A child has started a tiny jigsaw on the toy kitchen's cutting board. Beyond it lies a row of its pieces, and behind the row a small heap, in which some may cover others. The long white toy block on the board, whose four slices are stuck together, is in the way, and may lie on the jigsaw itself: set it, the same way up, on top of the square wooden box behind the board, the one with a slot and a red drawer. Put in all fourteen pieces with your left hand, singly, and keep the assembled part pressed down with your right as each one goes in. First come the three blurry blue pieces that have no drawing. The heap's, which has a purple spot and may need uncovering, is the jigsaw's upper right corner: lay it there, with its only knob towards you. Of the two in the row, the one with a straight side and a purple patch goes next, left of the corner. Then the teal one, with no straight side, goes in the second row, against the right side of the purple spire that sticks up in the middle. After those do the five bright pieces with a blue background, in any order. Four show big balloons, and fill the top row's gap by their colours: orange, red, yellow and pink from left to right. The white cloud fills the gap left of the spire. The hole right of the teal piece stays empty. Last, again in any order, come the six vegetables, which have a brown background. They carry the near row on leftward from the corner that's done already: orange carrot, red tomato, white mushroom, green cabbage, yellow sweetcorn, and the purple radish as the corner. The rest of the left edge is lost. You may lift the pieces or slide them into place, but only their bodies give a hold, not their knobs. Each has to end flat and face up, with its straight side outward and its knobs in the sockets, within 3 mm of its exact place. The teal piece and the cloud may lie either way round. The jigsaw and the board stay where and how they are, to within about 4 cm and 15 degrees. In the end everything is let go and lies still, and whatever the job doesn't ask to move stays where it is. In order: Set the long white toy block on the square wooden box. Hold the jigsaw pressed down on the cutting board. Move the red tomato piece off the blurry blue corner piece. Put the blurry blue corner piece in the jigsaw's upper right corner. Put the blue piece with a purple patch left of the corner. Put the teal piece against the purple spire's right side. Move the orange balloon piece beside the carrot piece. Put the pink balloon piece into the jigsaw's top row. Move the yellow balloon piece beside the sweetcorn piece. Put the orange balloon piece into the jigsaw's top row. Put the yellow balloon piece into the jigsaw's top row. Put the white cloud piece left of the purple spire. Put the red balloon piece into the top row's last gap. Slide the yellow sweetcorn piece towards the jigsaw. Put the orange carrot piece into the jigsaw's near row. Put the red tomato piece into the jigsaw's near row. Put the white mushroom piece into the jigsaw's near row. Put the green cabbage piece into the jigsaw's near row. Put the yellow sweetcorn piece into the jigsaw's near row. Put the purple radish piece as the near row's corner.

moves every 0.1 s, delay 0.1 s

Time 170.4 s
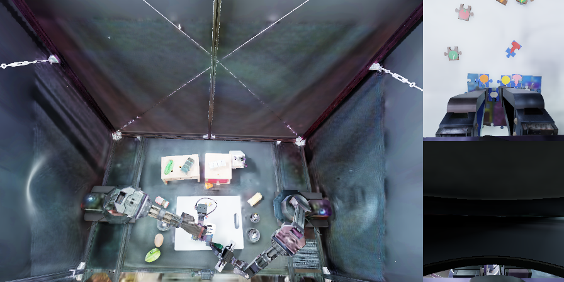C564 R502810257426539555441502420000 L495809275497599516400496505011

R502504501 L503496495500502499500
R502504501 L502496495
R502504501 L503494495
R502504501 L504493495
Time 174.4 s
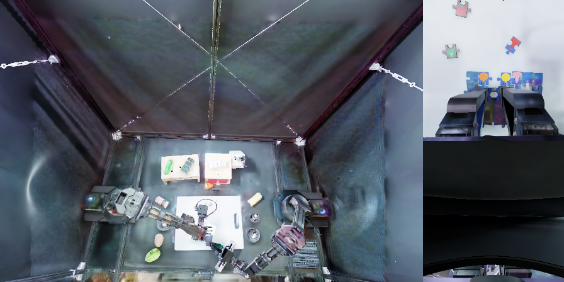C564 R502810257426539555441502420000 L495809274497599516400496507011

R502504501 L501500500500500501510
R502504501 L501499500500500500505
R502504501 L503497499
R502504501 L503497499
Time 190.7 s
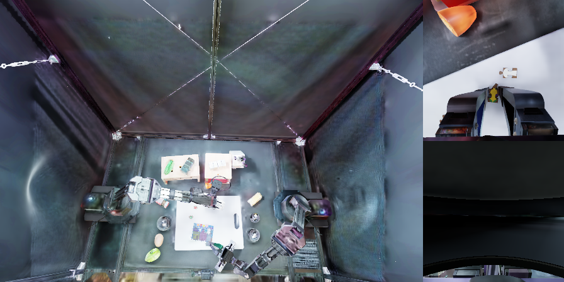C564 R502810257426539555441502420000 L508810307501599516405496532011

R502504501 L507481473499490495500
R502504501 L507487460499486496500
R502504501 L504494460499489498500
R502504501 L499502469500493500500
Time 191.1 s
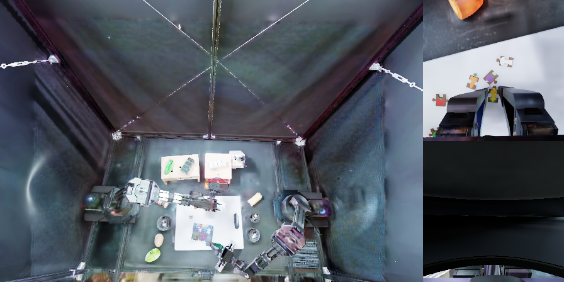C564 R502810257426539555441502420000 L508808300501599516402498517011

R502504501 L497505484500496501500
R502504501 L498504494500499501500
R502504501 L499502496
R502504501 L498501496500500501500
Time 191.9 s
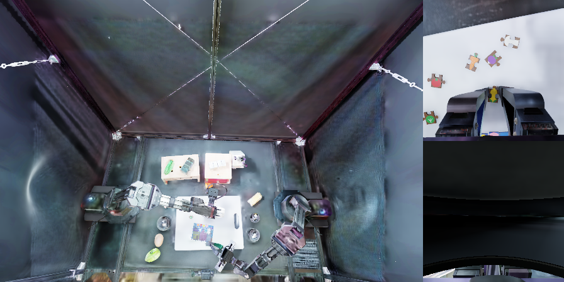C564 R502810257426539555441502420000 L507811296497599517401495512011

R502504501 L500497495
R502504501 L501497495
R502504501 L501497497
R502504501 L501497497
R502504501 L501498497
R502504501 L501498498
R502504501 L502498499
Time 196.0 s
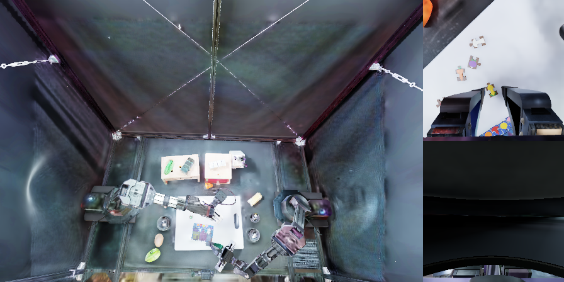C564 R502810257426539555441502420000 L509804295512598514428499570020

R502504501 L497502511502554500500
R502504501 L496502509502554500500
R502504501 L496503509503554501500
R502504501 L496503509503554501500
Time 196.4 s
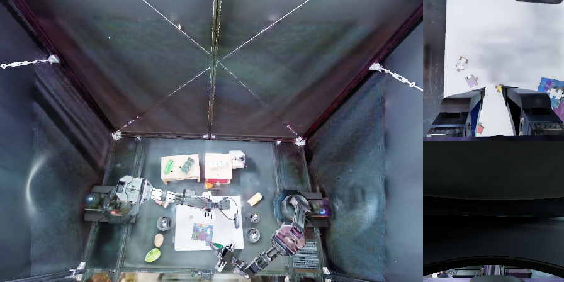C564 R502810257426539555441502420000 L510804297519598505495496600020

R502504501 L496503509502555501500
R502504501 L496503509502555501500
R502504501 L496502509502554501500
R502504501 L498502509502554500500
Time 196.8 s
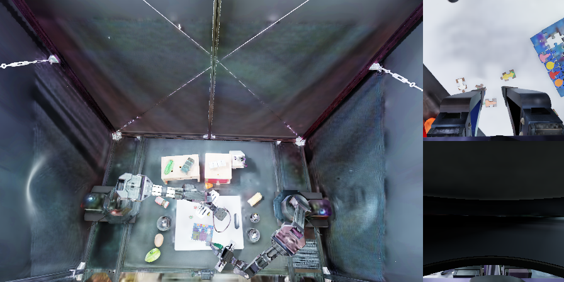C564 R502810257426539555441502420000 L508804298519598495565491576020

R502504501 L499502508501554501500
R502504501 L499504509501554501500
R502504501 L498507508502554502500
R502504501 L498508508502549502500
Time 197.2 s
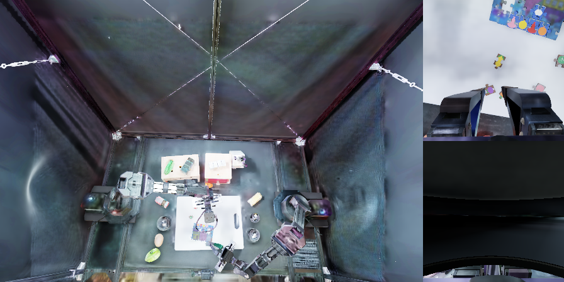C564 R502810257426539555441502420000 L507802300512598486599488502020

R502504501 L497508506501544502500
R502504501 L497510506501534503500
R502504501 L496511506500526503500
R502504501 L493516504500515505500
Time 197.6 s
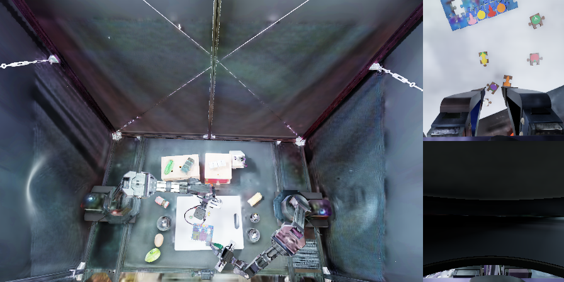C564 R502810257426539555441502420000 L506802301505599484590488458020

R502504501 L491520504499507506500
R502504501 L491520502499502506500
R502504501 L491518502498500505500
R502504501 L492515502499499504500
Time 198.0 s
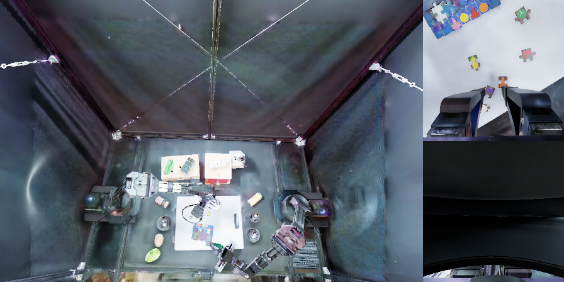C564 R502810257426539555441502420000 L504805302500599484585491448020

R502504501 L491516502499499505500
R502504501 L492515502499498505500
R502504501 L493514502498498504500
R502504501 L494512501498499504500
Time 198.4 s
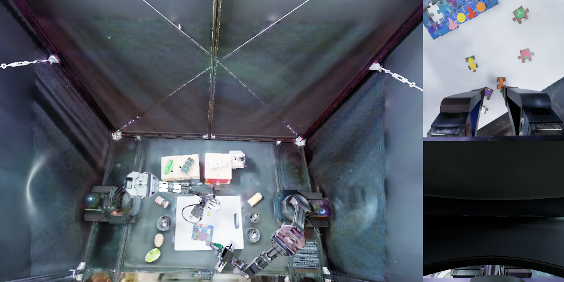C564 R502810257426539555441502420000 L504806302499599484585492447020

R502504501 L494512501498499504500
R502504501 L494511501499499503500
R502504501 L495511501499499503500
R502504501 L495509501499499503500
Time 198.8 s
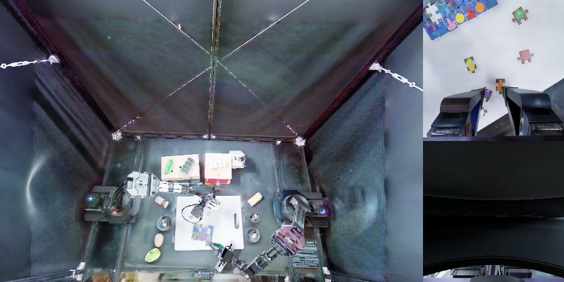C564 R502810257426539555441502420000 L503807302498599484585493448020

R502504501 L496506501
R502504501 L497503501
R502504501
R502504501
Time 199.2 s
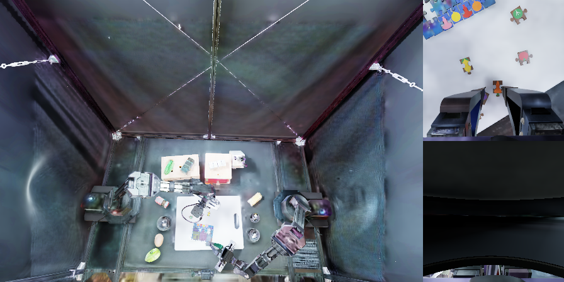C564 R502810257426539555441502420000 L503809302497599483586494449020

R502504501
R502504501
R502504501 L499502499
R502504501 L497504499500500501500
R502504501 L497505499
R502504501 L497505499500500501500
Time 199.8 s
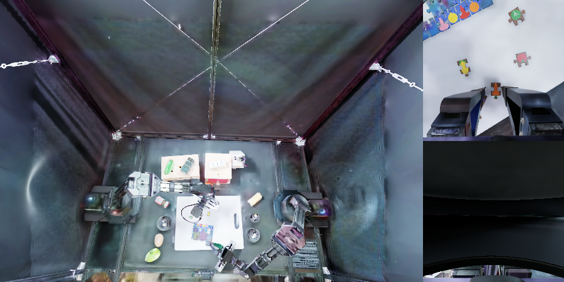C564 R502810257426539555441502420000 L502810302495598483586495449020

R502504501 L497506499500500502500
R502504501 L497508499
R502504501 L498505499
R502504501 L499504500
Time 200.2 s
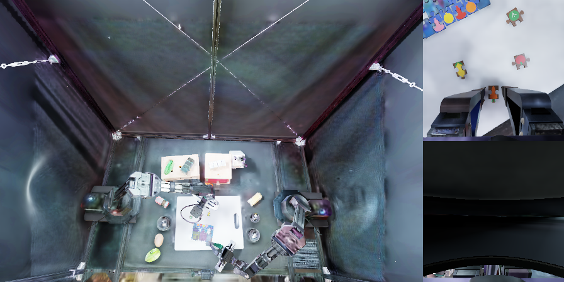C564 R502810257426539555441502420000 L501811302494598483586496449020

R502504501 L498504500
R502504501 L498504500
R502504501 L498504500
R502504501 L498504500
R502504501 L498504500
R502504501 L498504500
R502504501 L498504500500500501487
R502504501 L498504500500500501487
R502504501 L498504500500500501493
R502504501 L498504500
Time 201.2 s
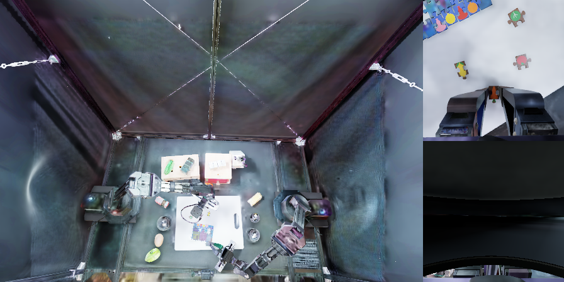C564 R502810257426539555441502420000 L501811302495598482586496449011

R502504501 L498505501
R502504501 L498505501
R502504501 L499500501
R502504501 L501495501501500499500
R502504501 L502490501501500498500
R502504501 L504486501501500497500
R502504501 L505481497500499495500
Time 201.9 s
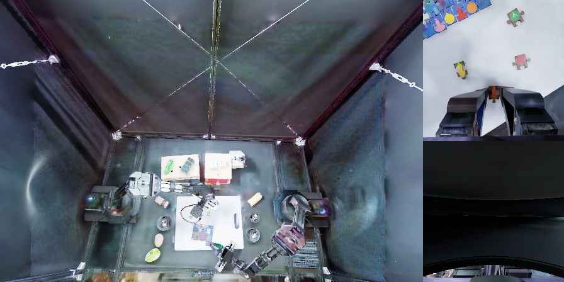C564 R502810257426539555441502420000 L501811302494598483586496449011

R502504501 L508476493500498494500
R502504501 L508478476500494494500
R502504501 L508483459500490495500
R502504501 L508486433499486496500
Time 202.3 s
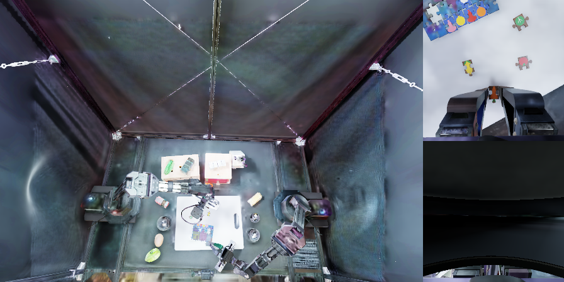C564 R502810257426539555441502420000 L502807299498598483589493455011

R502504501 L507487417497484496500
R502504501 L506487410497482497500
R502504501 L508486409497482496500
R502504501 L506492423498484497500
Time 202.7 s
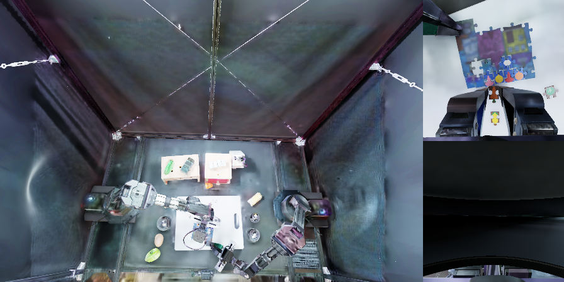C564 R502810257426539555441502420000 L503805273503598482597493477011

R502504501 L502500435498487499500
R502504501 L499506460499492501500
R502504501 L499507477500496501500
R502504501 L500505489501498501500
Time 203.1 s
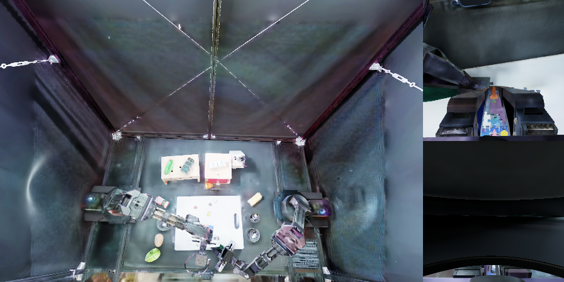C564 R502810257426539555441502420000 L501807253503598482600495492011

R502504501 L501503494
R502504501 L501501495
R502504501 L501500495500501499500
R502504501 L500501495
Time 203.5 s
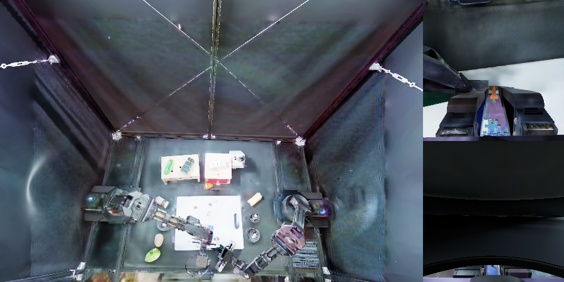C564 R502810257426539555441502420000 L501809254503598483600496493011

R502504501 L500499495
R502504501 L501498495
R502504501 L501498495
R502504501 L501498495
R502504501 L501498495
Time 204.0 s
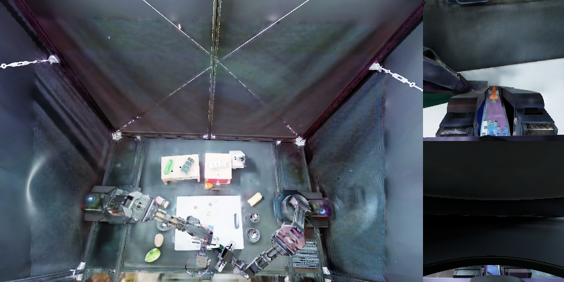C564 R502810257426539555441502420000 L501809253502599483600497493011

R502504501 L501498497
R502504501 L502498498
R502504501 L502497499
R502504501 L502497499
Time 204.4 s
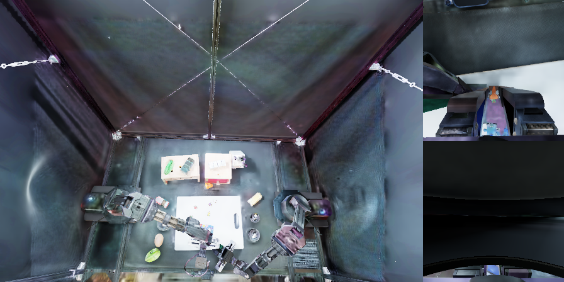C564 R502810257426539555441502420000 L501809252502599483600497492011

R502504501 L502498499
R502504501 L502498499
R502504501
R503505501
R502504501
R502504501 L500500500
R502504501 L499502500
R502504501 L499502500
R502504501 L499502501
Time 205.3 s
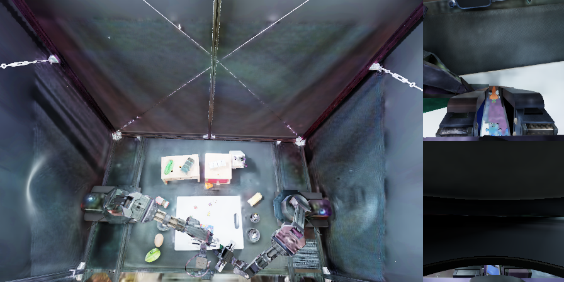C564 R502810257426539555441502420000 L502809252503598483600496492011

R502504501 L498503501
R502504501 L498503501
R502504501 L498502501
R502504501 L497502501
R502504501 L497502501
R503504502 L498502501
R502504501
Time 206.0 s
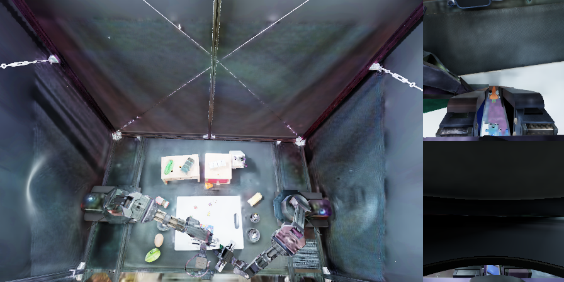C564 R502810257426539555441502420000 L501809252503598483600496493011

R502504501
R502504501
R502504501 L500500501500500501511
R502504501 L500500501500500501511
R502504501 L500500500500500501507
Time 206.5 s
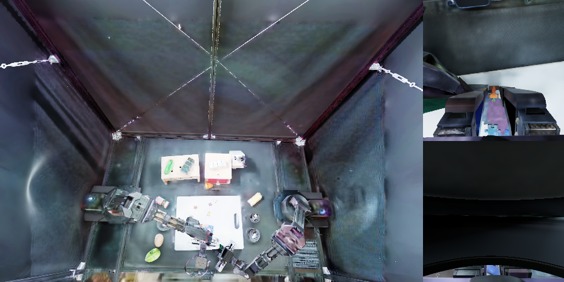C564 R502810257426539555441502420000 L501810252502598483600496493017

R502504501
R502504501 L502500500
R502504501 L503499500
R502504501 L502498499
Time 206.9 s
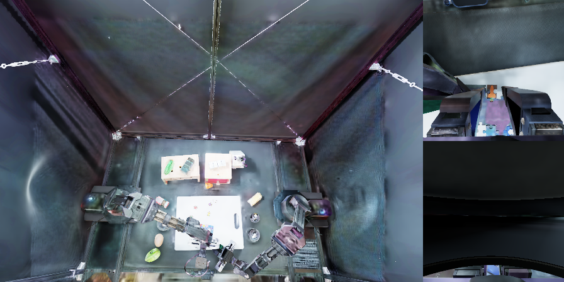C564 R502810257426539555441502420000 L501810252501599483600497493021

R502504501 L501499500
R502504501 L502496499500500498500
R502504501 L503492499
R502504501 L503487502499500497500
R502504501 L503482505499501496500
R502504501 L500482520499502495500
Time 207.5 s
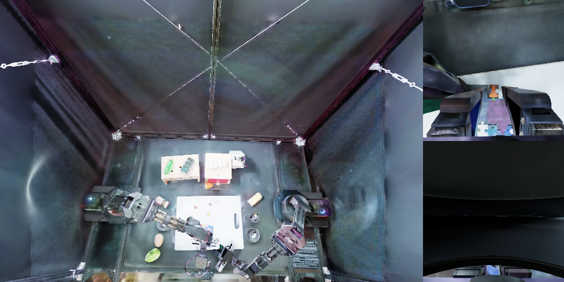C564 R502810257426539555441502420000 L501809252502598483600496492021

R502504501 L495486536499504496500
R502504501 L491491559500505497500
R502504501 L488493574501506497500
R502504501 L486493581501507497500
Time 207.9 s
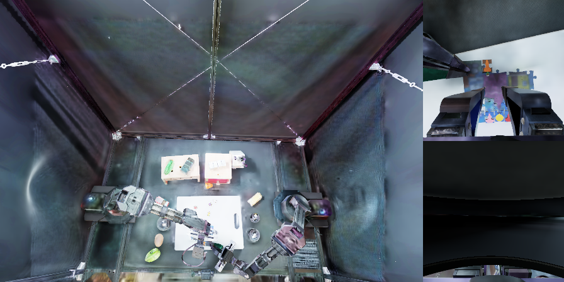C564 R502810257426539555441502420000 L500806265505598482598492484021

R502504501 L484495581501507497500
R502504501 L484498569501506499500
R502504501 L484500557501505500500
R502504501 L484505535501503502500
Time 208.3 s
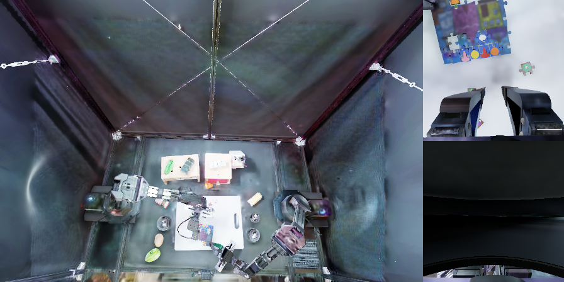C564 R502810257426539555441502420000 L496805291506598482596489474021

R502504501 L483510521500501504500
R502504501 L485510509500500504500
R502504501 L487509505500500504500
R502504501 L489508503500500503500
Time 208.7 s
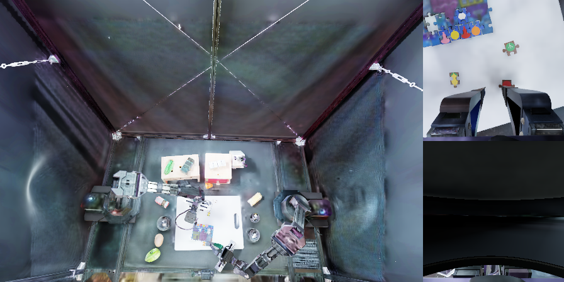C564 R502810257426539555441502420000 L492807297504598482595491472021

R502504501 L489508503500499503500
R502504501 L491507503
R502504501 L493505503
R503504502 L493505503
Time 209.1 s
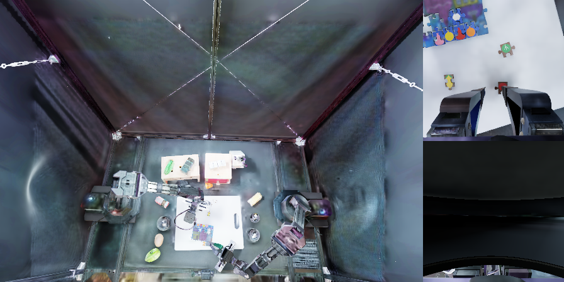C564 R502810257426539555441502420000 L491808297503598482595492471021

R502504501 L493505503
R502504501 L493505503
R502504501 L496504502
R502504501 L497502502
R502504501
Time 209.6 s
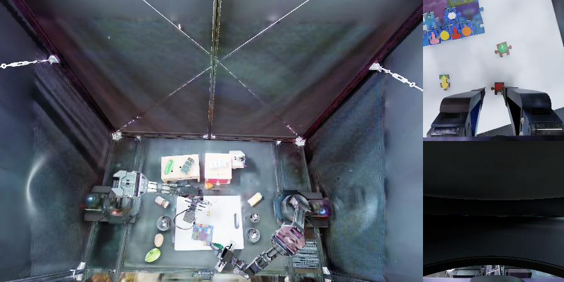C564 R502810257426539555441502420000 L490808298501598482596493472021

R502504501
R502504501
R502504501
R502504501 L498503500500500501500
R502504501 L496505500
R502504501 L496506500500500502500
R502504501 L495506500
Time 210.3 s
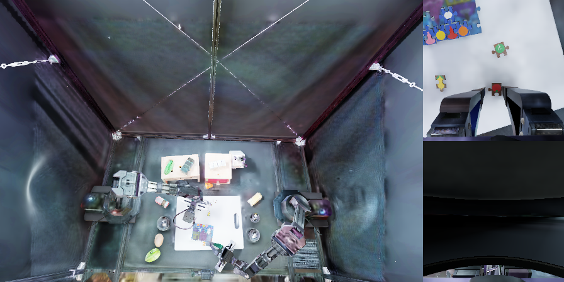C564 R502810257426539555441501420000 L489809298500598482596494472021

R502504501 L496506500500500502500
R502504501 L497507500500500502500
R502504501 L498505500
R502504501 L499503500
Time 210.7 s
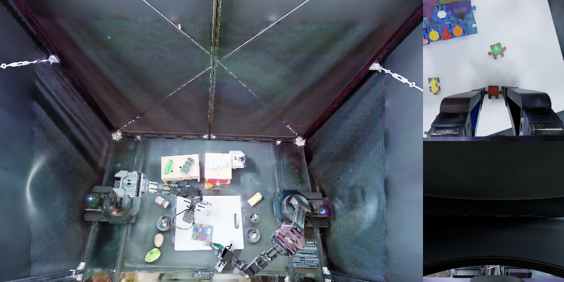C564 R502810257426539555441501420000 L488811298499598482596496472021

R502504501 L499503500
R502504501 L499503500
R502504501 L499503500
R503504502 L499503500
R502504501 L499503500
R502504501 L499503500
R502504501 L499503500500500501487
R502504501 L499503500500500501487
R502504501 L498503500500501501493
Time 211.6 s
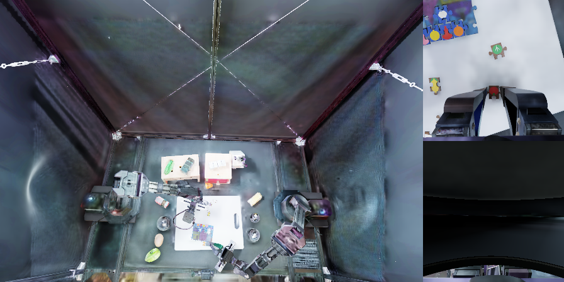C564 R502810257426539555441501420000 L488811298499598482596496472013

R502504501 L498503500
R502504501 L498503500
R502504501 L498503500
R502504501 L500499500
R503504502 L501495500500500499500
R502504501 L503490500500500497500
R502504501 L505486501500500496500
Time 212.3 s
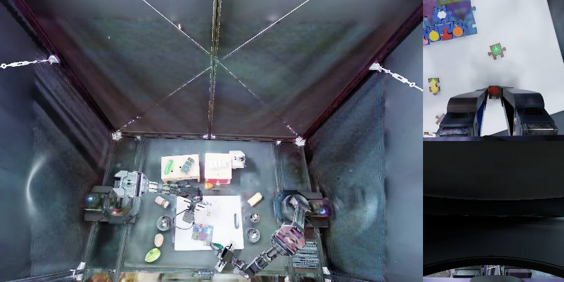C564 R502810257426539555441501420000 L488811298498598482596496472011

R502504501 L508481495500500495500
R502504501 L510479489500499494500
R502504501 L515480465500496494500
R502504501 L521482442499494495500
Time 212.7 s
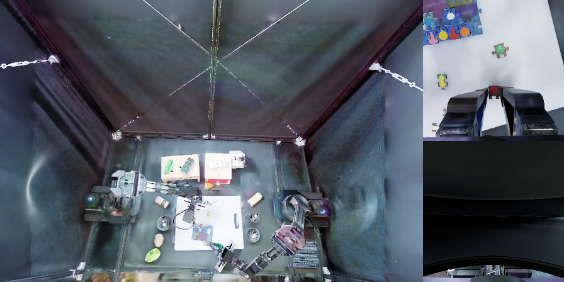C564 R502810257426539555441501420000 L489807297502598482597493475011

R502504501 L526484416498494496500
R502504501 L528487403497492497500
R502504501 L521496408498492499500
R502504501 L515501418498494500500
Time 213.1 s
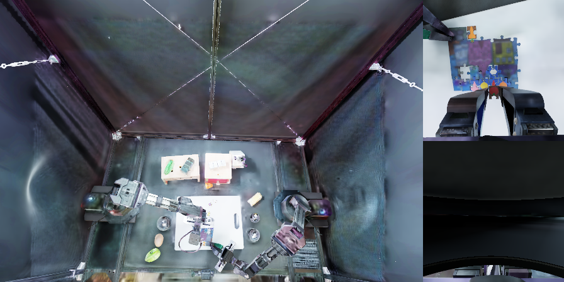C564 R502810257426539555441501420000 L497804271507598482599491488011

R502504501 L508505445500496501500
R502504501 L503507468500498502500
R502504501 L501506486
R502504501 L500504493500500501500
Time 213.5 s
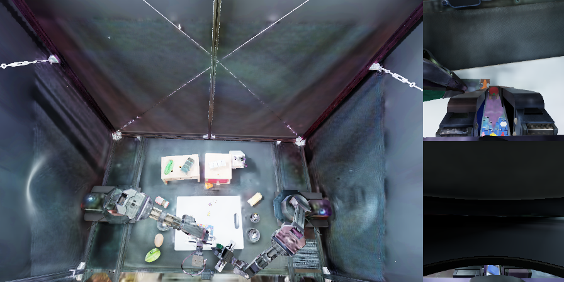C564 R502810257426539555441501420000 L498807254504598482600495493011

R502504501 L500501494
R502504501 L500501494
R502504501 L501498494
R502504501 L501497495
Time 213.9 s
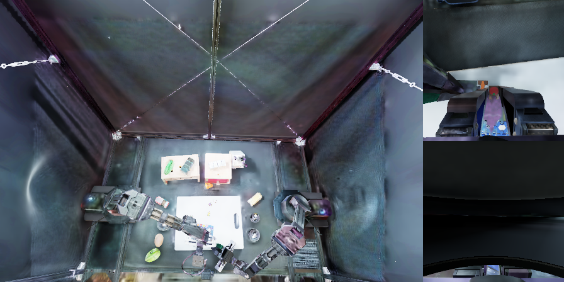C564 R502810257426539555441501420000 L497809254503598483600496494011

R502504501 L501497495
R503504502 L501497495
R503504502 L501497494
R502504501 L501497494
R502504501 L501498495
R502504501 L501498496
R502504501 L501498497
R502504501 L502498498
R502504501 L502498499
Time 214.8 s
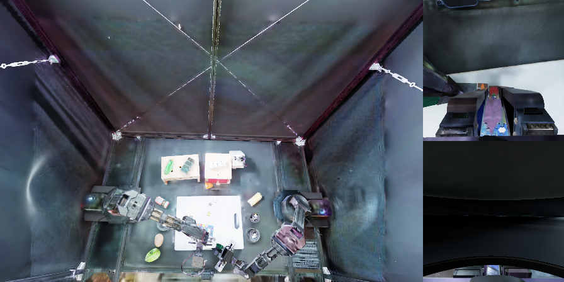C564 R502810257426539555441501420000 L497809253503598482600496493011

R502504501 L502498500
R502504501
R502504501
R502504501
R503505501 L500500500501500501500
R503504502 L499501500
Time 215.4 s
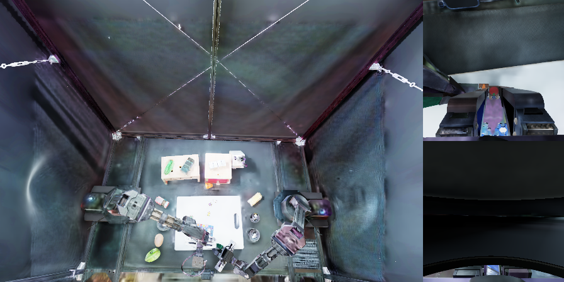C564 R502810257426539555441501420000 L498808253504598482600495493011

R502504501 L498503501
R502504501 L498505501
R502504501 L498506501
R502504501 L497506501
R502504501 L498505501
R502504501 L497505501
R502504501 L497505501
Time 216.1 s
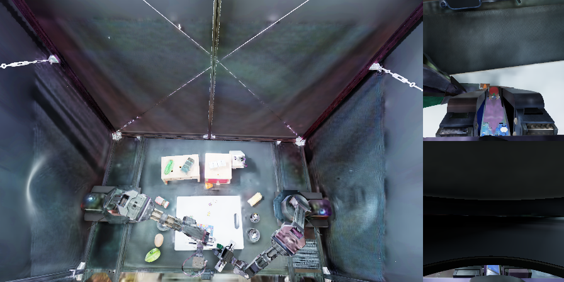C564 R502810257426539555441501420000 L498809253503598483600495494011

R502504501 L498504501
R502504501 L498503500
R502504501 L498502501
R503504502
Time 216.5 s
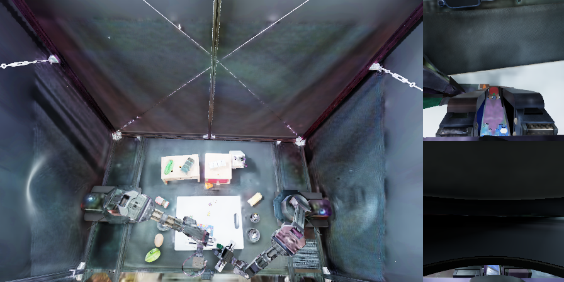C564 R502810257426539555441501420000 L498809253503598483600496493011

R502504501
R502504501
R502504501
R502504501
R502504501
R502504501
R502504501
R502504501 L500499500500500501511
R502504501 L500499500500500501511
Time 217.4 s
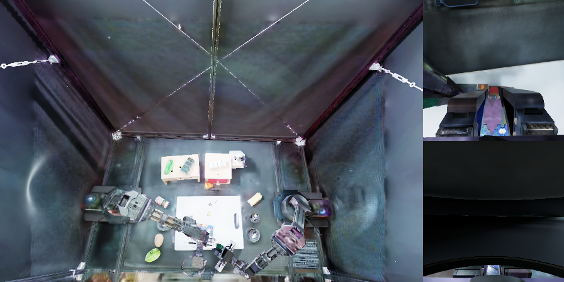C564 R502810257426539555441501420000 L497810253503599483600496493012

R502504501 L501499500500500500507
R503504502 L502499499
R502504501 L502499499
R502504501
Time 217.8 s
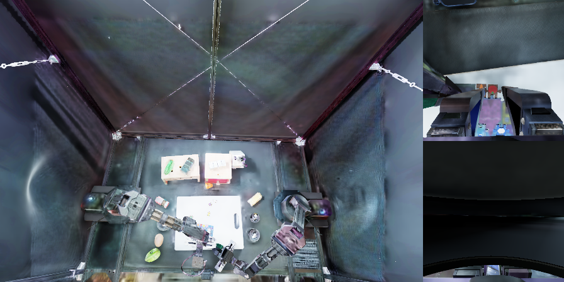C564 R502810257426539555441501420000 L497810253502599483600497493021

R502504501 L502499499
R502504501
R502504501 L502496500
R502504501 L502493500499500499500
R503504502 L504489502499499497500
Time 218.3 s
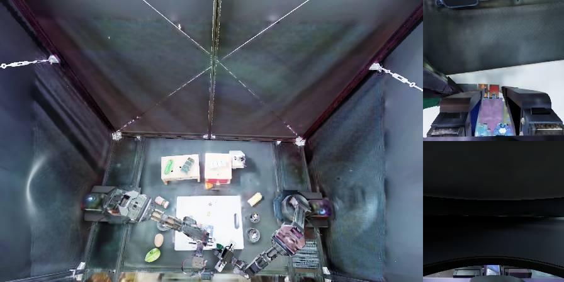C564 R502810257426539555441501420000 L497809253502599483600497493021

R503504502 L506484504498496496500
R502504501 L511483516498488496500
R502504501 L515485529498480497500
R503504502 L522490553498467498500
